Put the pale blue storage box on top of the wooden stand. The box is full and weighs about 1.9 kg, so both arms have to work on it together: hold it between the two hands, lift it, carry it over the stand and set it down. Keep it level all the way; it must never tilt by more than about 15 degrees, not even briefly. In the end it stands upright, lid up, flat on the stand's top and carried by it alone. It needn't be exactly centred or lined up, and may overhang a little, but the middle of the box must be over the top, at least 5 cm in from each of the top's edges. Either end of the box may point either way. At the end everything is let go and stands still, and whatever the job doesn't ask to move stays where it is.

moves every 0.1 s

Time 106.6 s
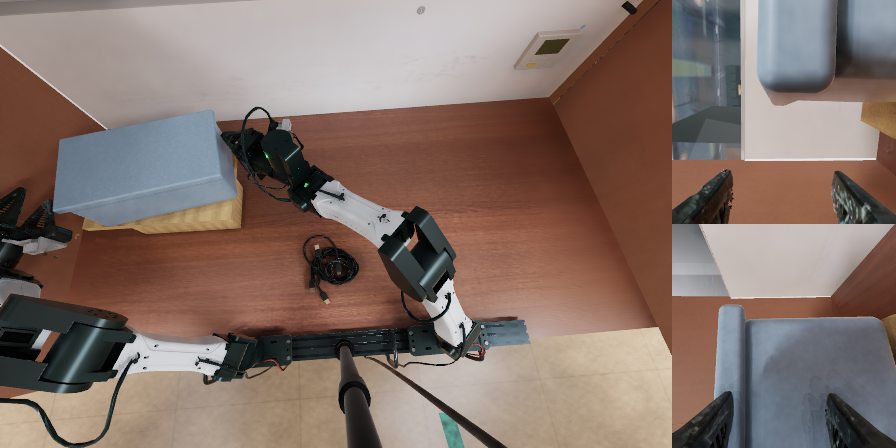C571 R439632346416514553512599493048 L347624309518504598503600496048

R528456505506508505500 L497484492502500505500
R527453507507508506500 L498484492501500503500
R526458508506508506500 L499484493
R525464509505508505500 L500481494502501505500
R525467509505508504500 L500477494503501507500
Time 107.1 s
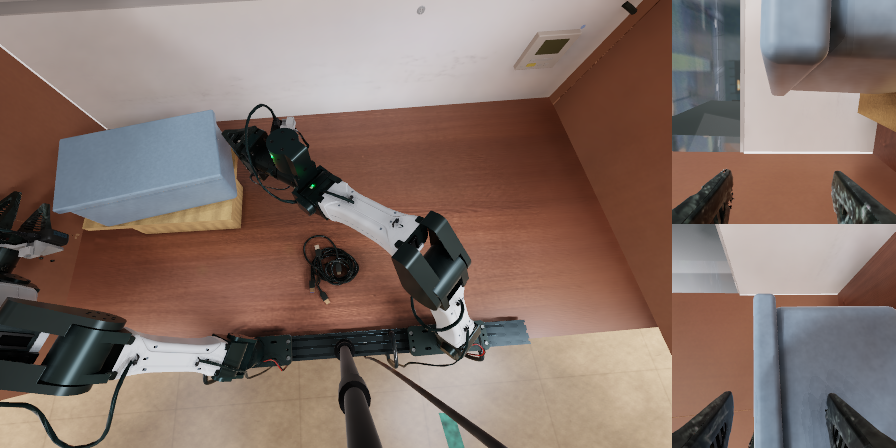C571 R442626343416512553510599494048 L346624307516504599504600496048

R525467510505508504500 L501477494502501506500
R525466510505508504500 L501479493501501504500
R523468511505508504500 L502478495502501505500
R522470512505508504500 L503475496503501508500
R521473513505508504500 L504477497502502506500
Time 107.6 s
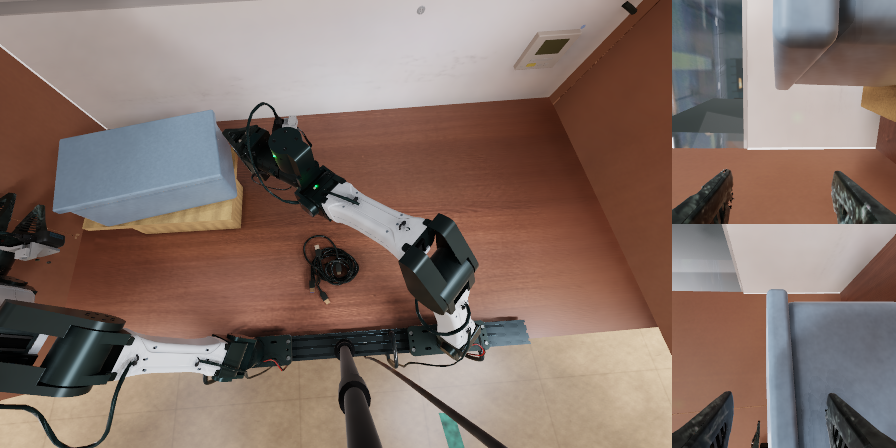C571 R443624342416512553510599494048 L345624306515504599504600496048

R520475514505508504500 L504479497502502504500
R520474514505509504500 L504478497502502506500
R520473514505509504500 L504479497502502506500
R517475512505508504500 L504482497501501504500
R512482509504506503500 L503486498501501504500
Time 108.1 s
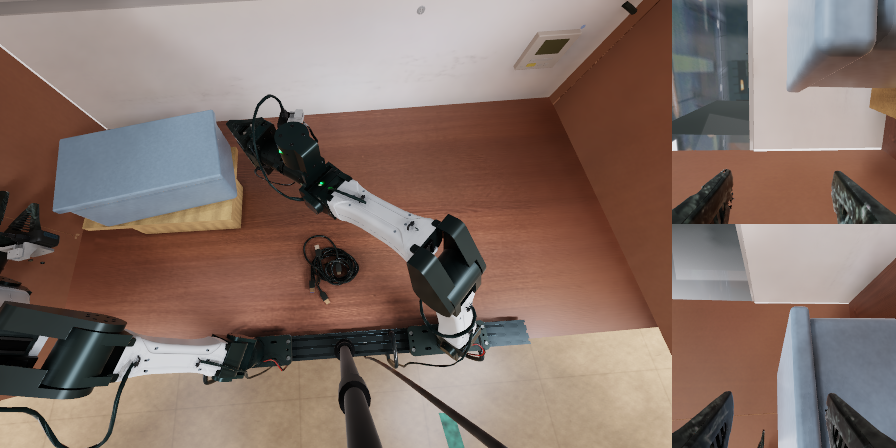C571 R447618344418507557507600497048 L345619305516503599502600497048

R506494506502504501500 L502492499501501503500
R501503503
R500505502 L500502500
R499504501 L499503500
R498503500 L499503500
